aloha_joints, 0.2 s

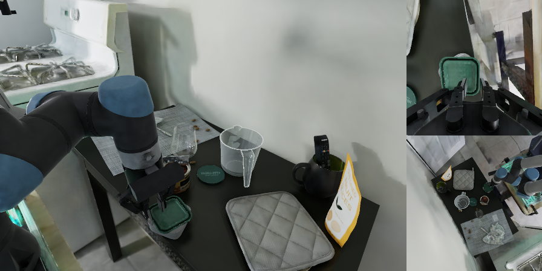R joints -229 -103 154 -145 -86 49, 287 -105 77, 10 -1 -99, -98 15 -10, 25. Camera 100 -421 503, 61 58 -54, 71 -71 5
[-4.005, -1.805, 2.696, -2.539, -1.503, 0.864, 0.30]

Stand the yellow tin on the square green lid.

[-3.699, -1.758, 2.520, -2.377, -1.555, 1.151, 0.30]
